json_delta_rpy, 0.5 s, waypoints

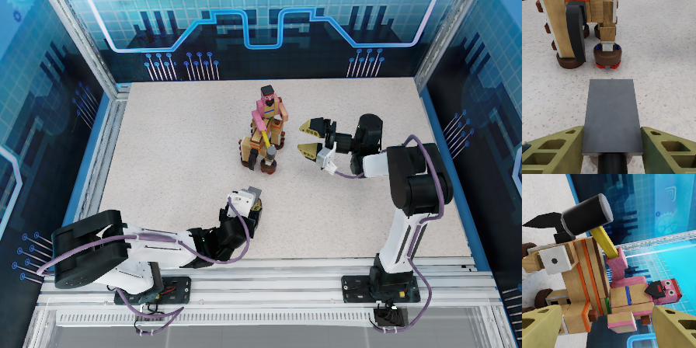R 387 -110 163, 19 98 -2, 22 -2 98, 65. L 217 46 88, 84 -33 -43, -36 -93 1, 38. Camera -165 -2 933, 49 1 -87, -1 -100 -2

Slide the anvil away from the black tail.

{"right": {"position": {"x": -0.2, "y": 0.2, "z": 0.0}, "grip": 1.00}, "left": {"position": {"x": 0.5, "y": 2.9, "z": -0.9}, "rotation": {"roll": 0.3, "pitch": -0.4, "yaw": 0.7}, "grip": 0.85}}
